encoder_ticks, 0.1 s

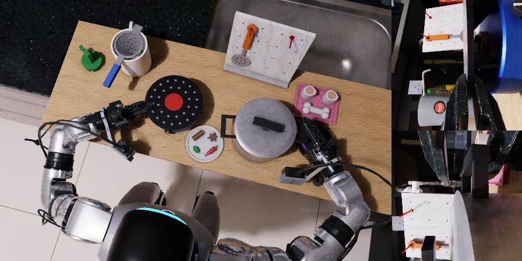R joints -21 -66 -3 36 -20 -70 19, 341 -232 86, 73 67 -9, -7 -6 -100, 36. L joints -4 39 13 -1 33 -61 -20, 283 128 74, 58 -81 0, -1 0 -100, 5. Camera 66 -52 848, 24 7 -97, 29 -96 0
1803,1294,2009,2454,1824,1255,2266,36,2003,2497,2199,2037,2423,1358,1826,5

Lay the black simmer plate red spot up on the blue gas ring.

1803,1294,2009,2454,1824,1255,2266,36,2002,2497,2203,2035,2418,1361,1827,0
